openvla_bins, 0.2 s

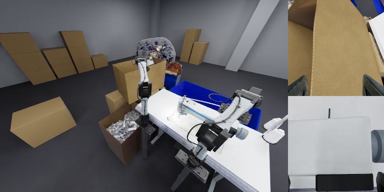R 556 131 627, 35 49 80, 71 42 -57, 98. L 26 -291 999, 33 -6 94, 45 89 -10, 64. Camera 792, 0 -80 -60

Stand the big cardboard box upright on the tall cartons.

128 128 128 128 128 128 255 128 128 128 128 129 128 169
